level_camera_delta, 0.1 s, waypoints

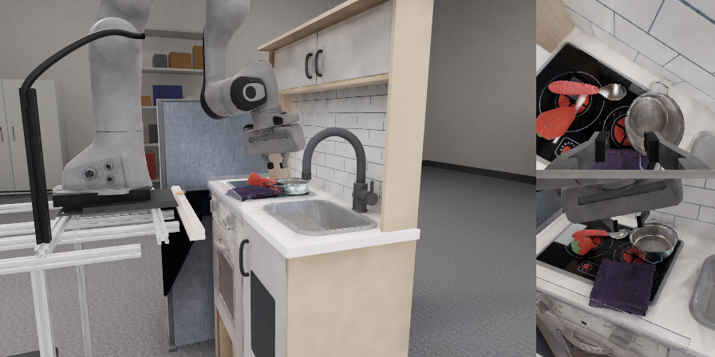R 25 143 1034, 19 98 2, 76 -13 -63, 37. Camera 215, 0 17 98, 100 0 0

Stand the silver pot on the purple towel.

R500500500500500500502
